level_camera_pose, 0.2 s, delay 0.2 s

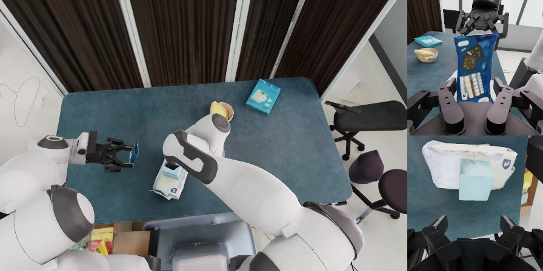R -116 946 406, -54 84 4, -21 -8 -97, 85. L -268 938 395, 91 40 7, 12 -10 -99, 60. Camera 1179, 1 89 46, 100 -1 0
R471736351446584504479492403085 L433735349591540507512490401060

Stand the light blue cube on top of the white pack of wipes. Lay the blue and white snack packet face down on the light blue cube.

R473731350419558506488494401085 L441733351597524505507495400061
